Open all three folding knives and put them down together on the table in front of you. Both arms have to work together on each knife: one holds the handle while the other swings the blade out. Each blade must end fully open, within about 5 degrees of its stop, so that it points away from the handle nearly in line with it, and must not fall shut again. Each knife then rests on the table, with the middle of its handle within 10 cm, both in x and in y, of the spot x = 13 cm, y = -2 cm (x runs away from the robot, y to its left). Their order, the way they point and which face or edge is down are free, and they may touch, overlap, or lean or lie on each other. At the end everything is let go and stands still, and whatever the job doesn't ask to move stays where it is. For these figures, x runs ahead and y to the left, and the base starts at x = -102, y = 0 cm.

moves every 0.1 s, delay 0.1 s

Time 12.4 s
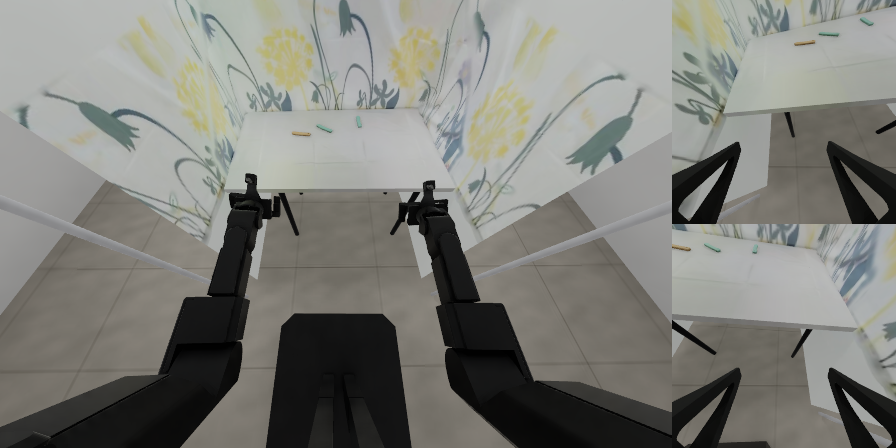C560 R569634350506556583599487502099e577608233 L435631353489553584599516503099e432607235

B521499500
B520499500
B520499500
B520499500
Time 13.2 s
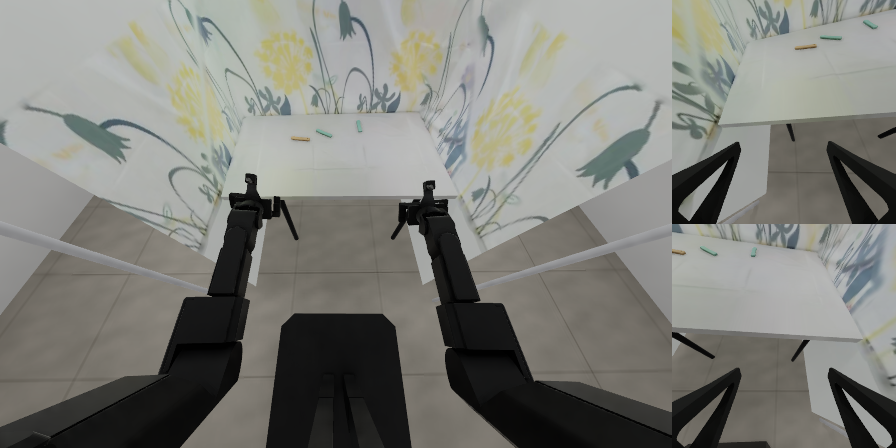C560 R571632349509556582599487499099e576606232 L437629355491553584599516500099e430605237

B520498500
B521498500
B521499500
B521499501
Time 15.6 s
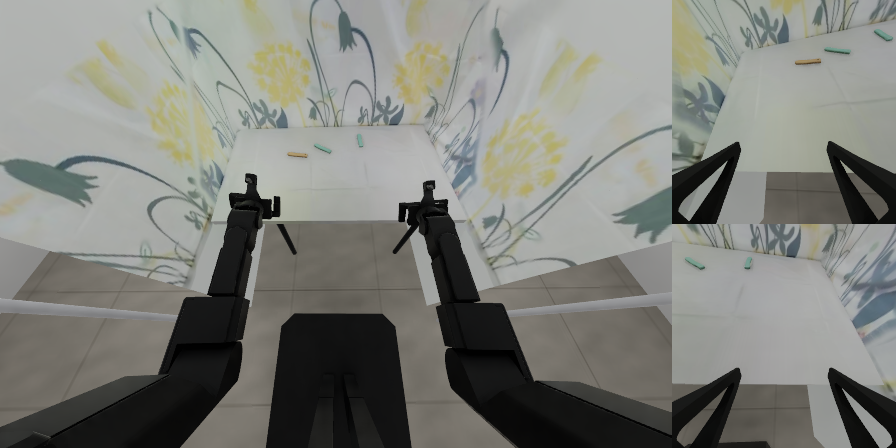C560 R573635349507556583599487501099e580609232 L439632352489553584599516503099e435608234

B520499500
B520498500
B520498500
B520498500
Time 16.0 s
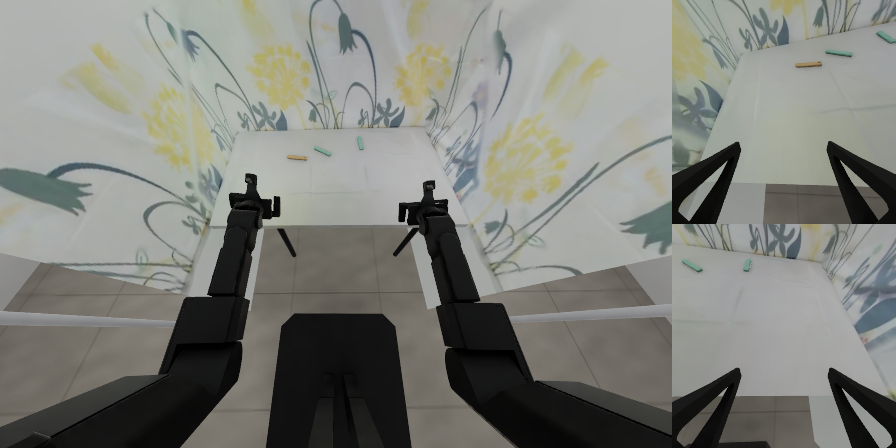C560 R570634348507556583599487501099e578608231 L436631352489553584599516503099e432607234

B521499500
B521499500
B521499500
B521499500
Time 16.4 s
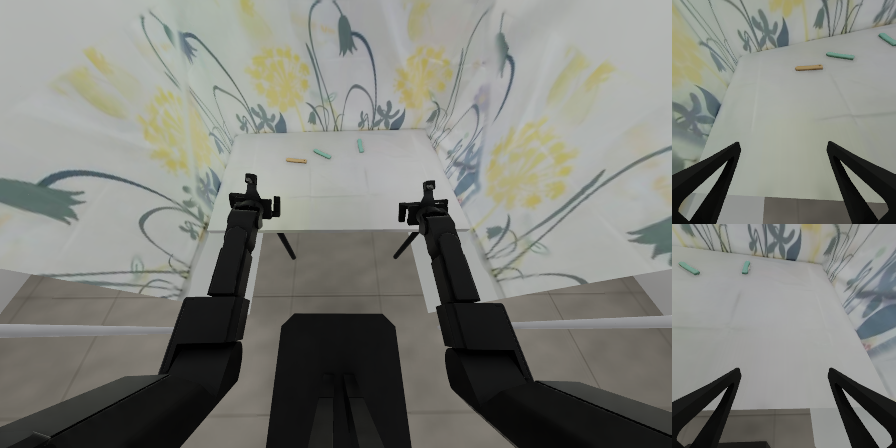C561 R569635346506556583599487502099e578608229 L435631349488553584599516503099e432608231

B520499500
B520499500
B520499501
B520499500
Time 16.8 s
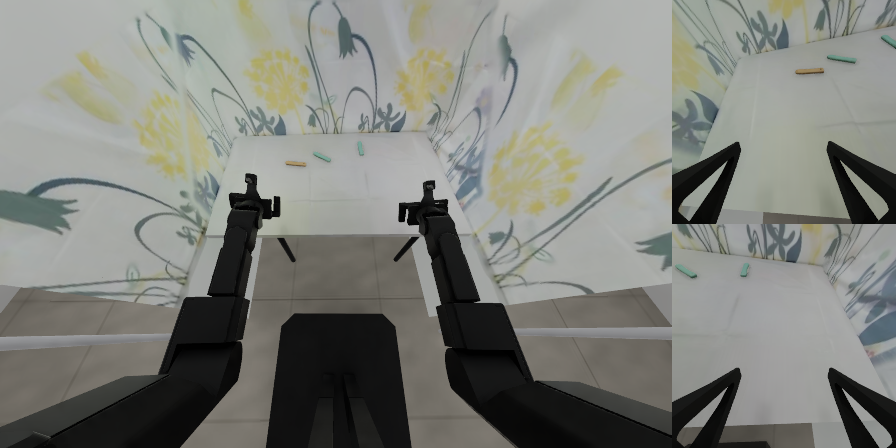C560 R571635351507556583599487501099e578609234 L437632355489553584599516502099e432608237

B520499500
B520499500
B520498500
B521498500
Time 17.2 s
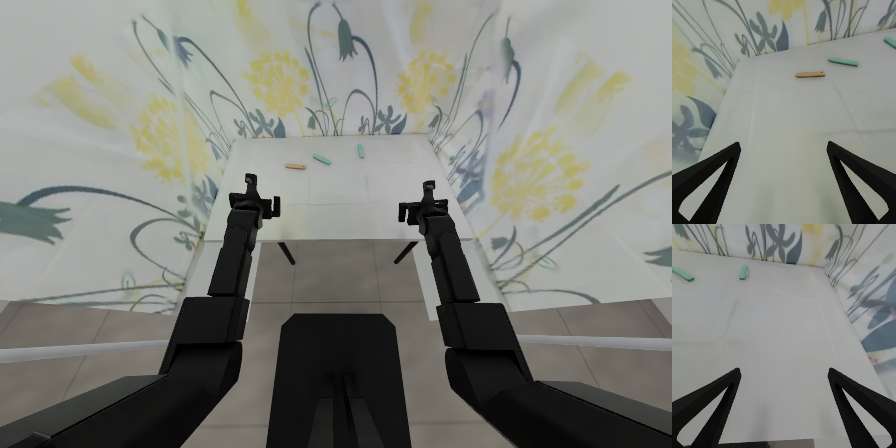C560 R571633354506556583599487502099e580606237 L437629356488553584599516503099e434606239

B521498500
B521499501
B521499501
B520499500
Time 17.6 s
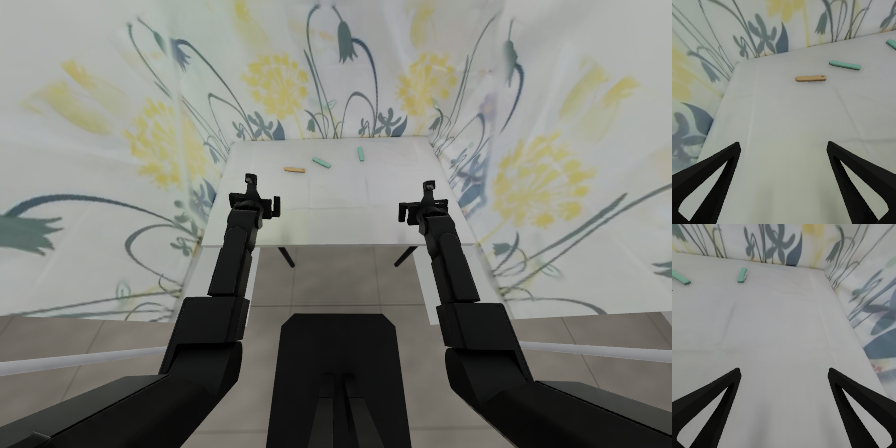C561 R571633348506556583599487501099e579607231 L437630351489553584599516503099e433606233

B520499500
B520499500
B520499500
B520499500
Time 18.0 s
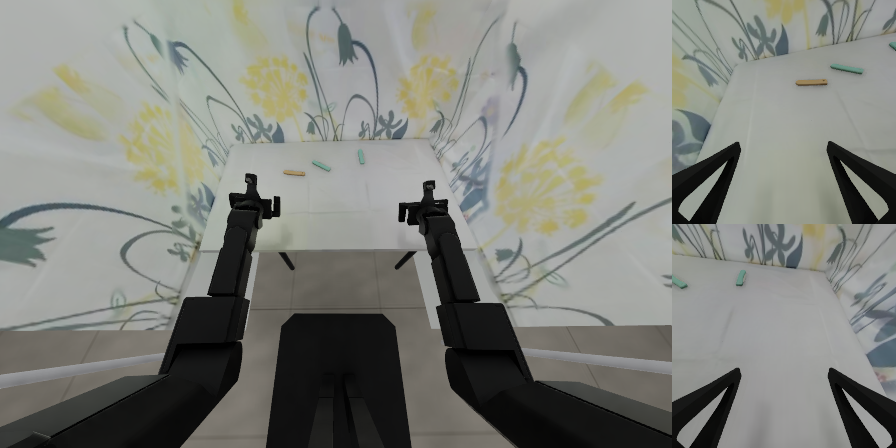C561 R571630348506556583599487501099e579603231 L437626351489553584599516503099e433603233

B520499501
B521499500
B521499500
B521498500
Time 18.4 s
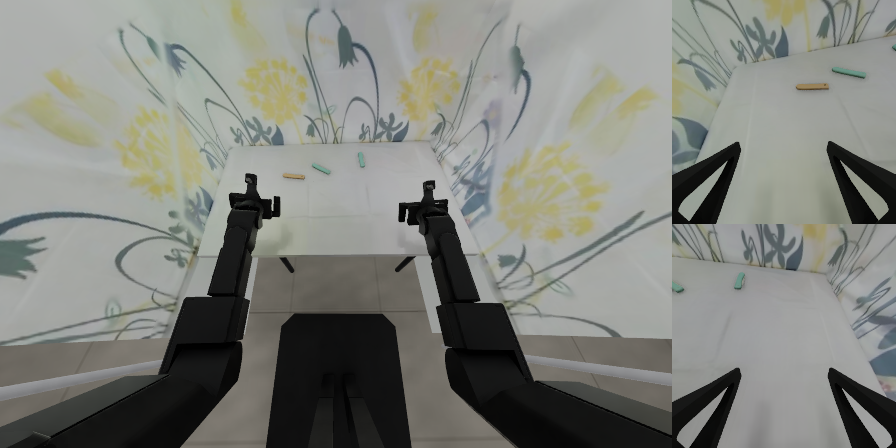C561 R575633346507556583599487501099e582607229 L441630349489553584599516503099e437606231

B521498500
B520498501
B520499500
B520499500
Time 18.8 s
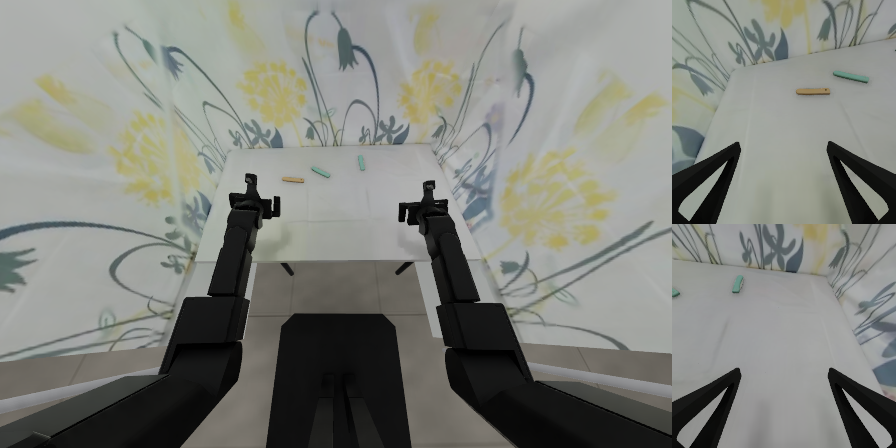C560 R572634347507556583599487501099e579608230 L438631350489553584599516503099e434607232

B520499500
B520499500
B520499500
B521499501
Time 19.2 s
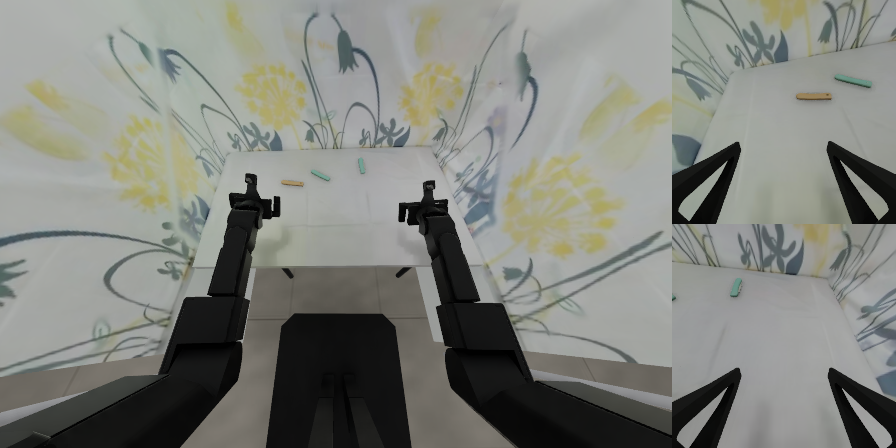C560 R567637344507556583599487501099e574611227 L433634348489553584599516502099e428610230

B521499501
B521499500
B521499500
B520499500
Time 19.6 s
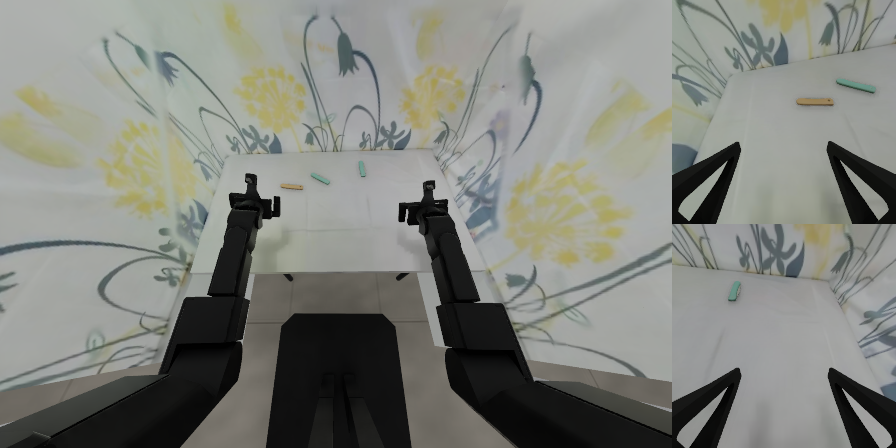C560 R570632351507556583599487501099e577606234 L436629355489553584599516502099e431605237

B520498500
B520498500
B520498500
B520499500
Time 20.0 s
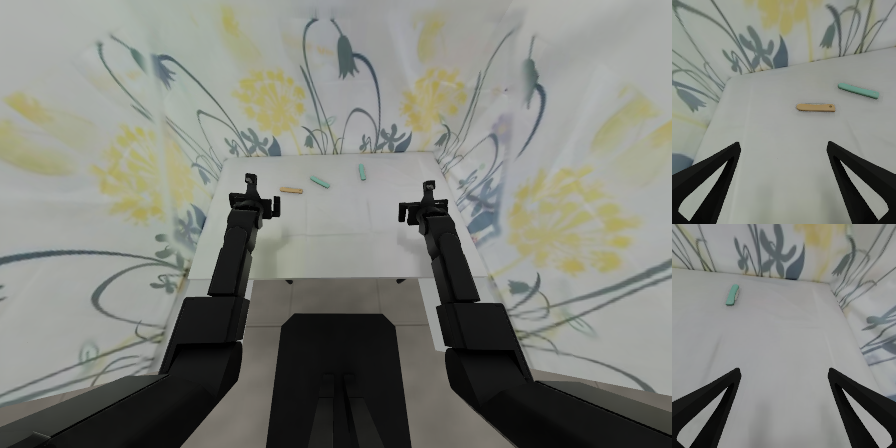C561 R571634348506556583599487502099e579607231 L437630350489553584599516503099e434607232

B520499500
B520499500
B521499500
B521499500
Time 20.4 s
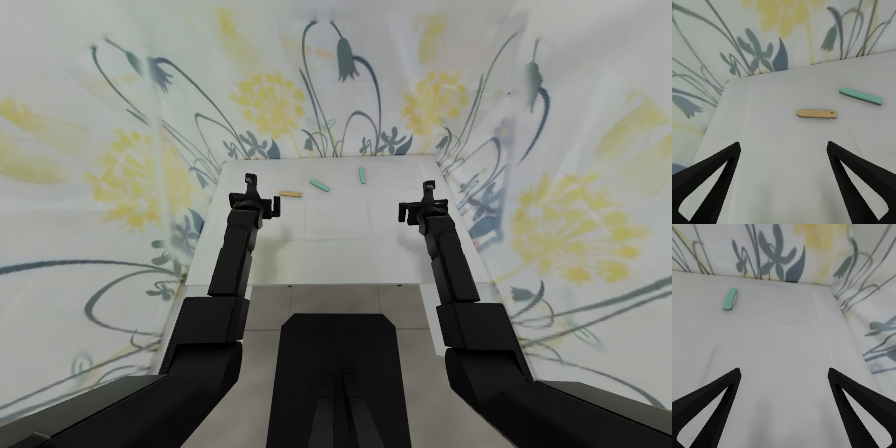C561 R570635347507556583599487500099e577608230 L436631351490553584599516502099e431608234

B521499501
B521499501
B520499500
B520499500
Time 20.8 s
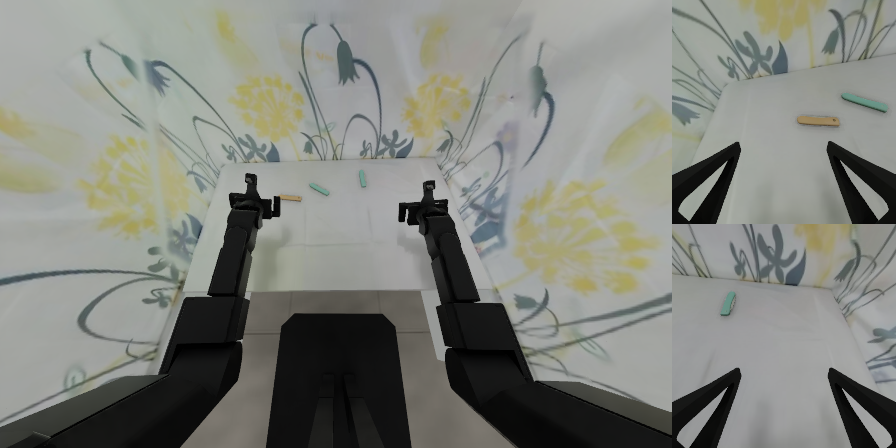C561 R574634348507556583599487501099e582608231 L440631351489553584599516503099e436607233

B520499500
B520498500
B520498500
B521498501
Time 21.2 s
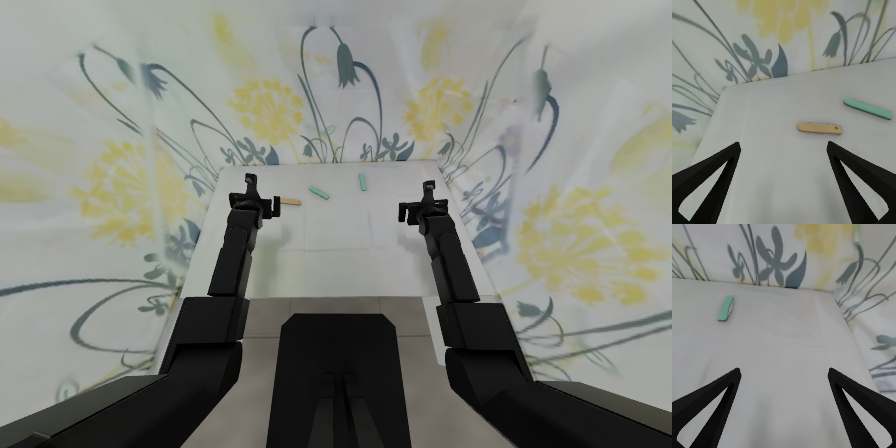C560 R571634349507556583599487500099e578608232 L437631353490553584599516502099e432607235

B521499500
B521499500
B520499500
B520499500
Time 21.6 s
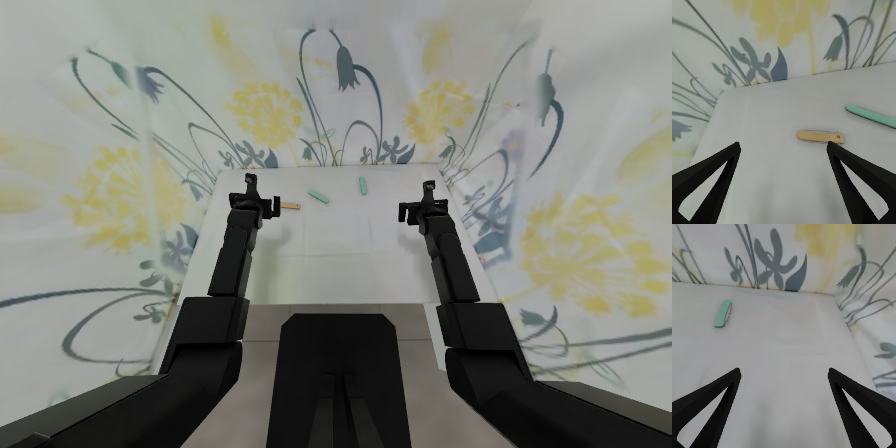C561 R573637345507556583599487501099e581611228 L439634348489553584599516503099e435610231

B520499501
B520499500
B520499500
B521499500
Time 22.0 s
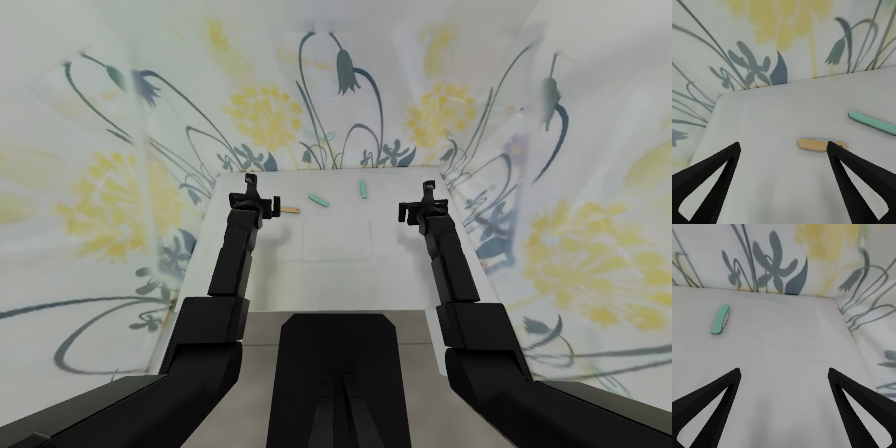C561 R571633348507556583599487501099e579607232 L437630352489553584599516503099e433606234

B521499500
B521499500
B521498501
B520498501
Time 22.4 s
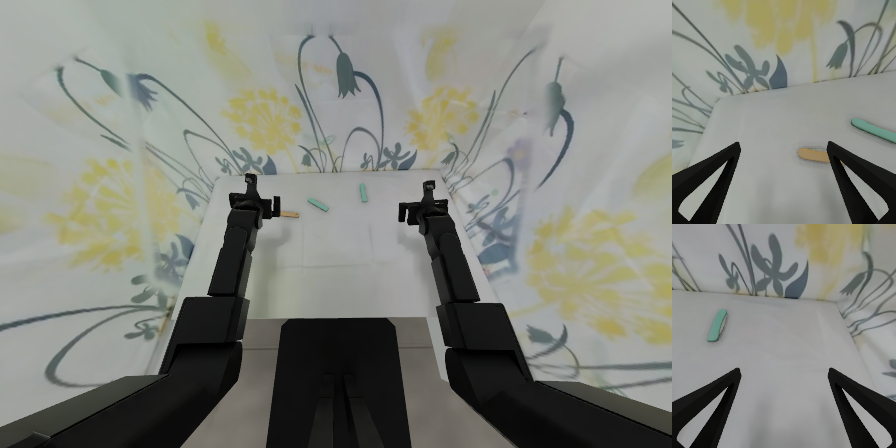C561 R575638349506556583599487502099e583611232 L441634351489553584599516503099e438611233

B520498500
B520499500
B520499500
B520499500
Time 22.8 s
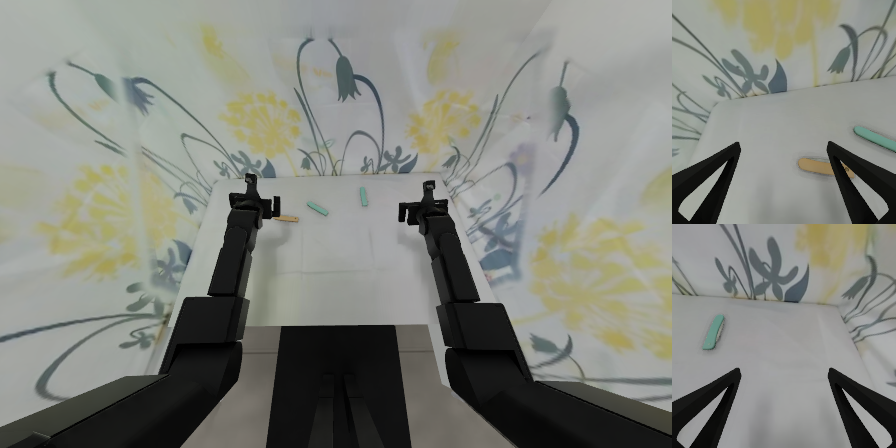C561 R571635347507556583599487501099e578608230 L437631350489553584599516502099e432608233

B520499500
B520499500
B521499500
B521499500
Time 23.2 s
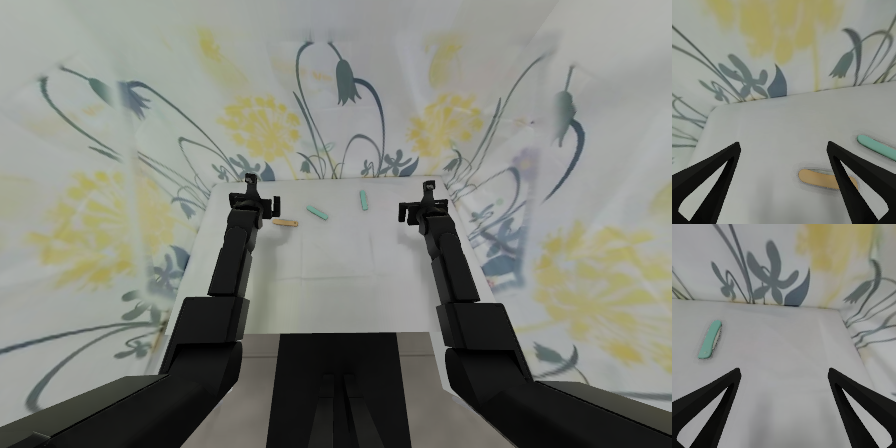C560 R569636348507556583599487501099e576610231 L435633352489553584599516502099e430609234

B521499500
B521499500
B520499500
B520498500
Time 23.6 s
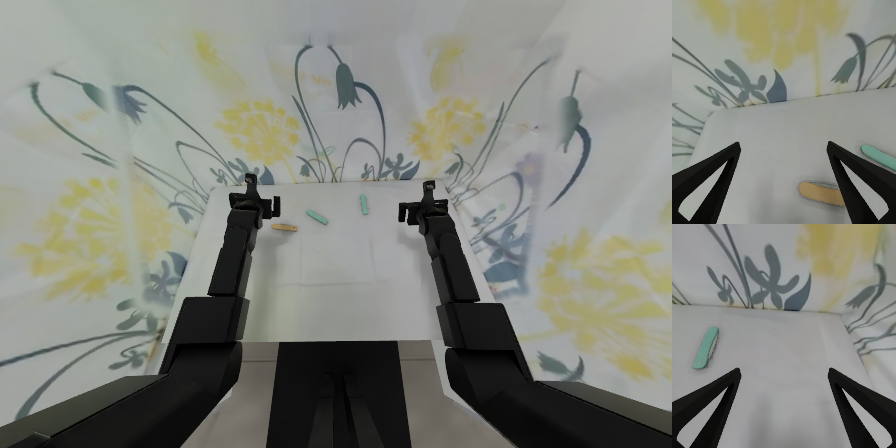C561 R569635344507556583599487501099e576608227 L436631348490553584599516502099e431608230

B520498501
B520498500
B520499500
B520499500
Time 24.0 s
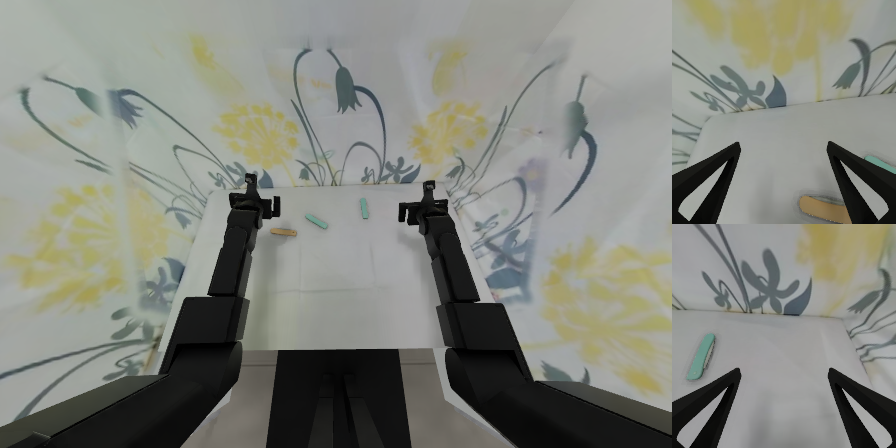C561 R571636345507556583599487501099e579609228 L437632348489553584599516503099e433609231

B520499500
B521499501
B521499501
B521499500
